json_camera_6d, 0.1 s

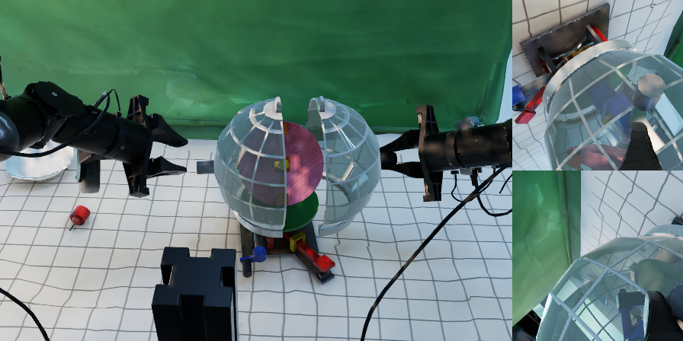R 212 -19 901, -68 10 73, 6 99 -9, 21. L -120 -22 842, 62 21 75, -7 -95 32, 35. Camera 718, 0 -77 -64
{"right": {"position": [0.212, -0.019, 0.901], "rotation": [0.735, 0.017, 0.677, 0.057, 0.995, -0.087], "gripper": 0.021}, "left": {"position": [-0.120, -0.022, 0.842], "rotation": [-0.779, 0.250, 0.575, -0.067, -0.945, 0.320], "gripper": 0.035}}

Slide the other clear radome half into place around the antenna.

{"right": {"position": [0.211, -0.021, 0.900], "rotation": [0.735, 0.015, 0.678, 0.056, 0.995, -0.083], "gripper": 0.000}, "left": {"position": [-0.120, -0.022, 0.842], "rotation": [-0.779, 0.250, 0.575, -0.067, -0.945, 0.320], "gripper": 0.036}}
